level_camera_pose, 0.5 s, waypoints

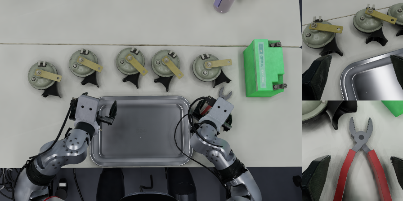R 205 891 139, 40 66 63, 85 -1 -53, 77. L -131 794 146, 23 56 80, 96 0 -28, 77. Camera 915, 1 98 18, 100 -1 0
R551723285540566563585499447077 L467698286523556580596500472077

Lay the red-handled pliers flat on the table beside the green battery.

R551726285540566564585500447077 L467698286523556580596500472078
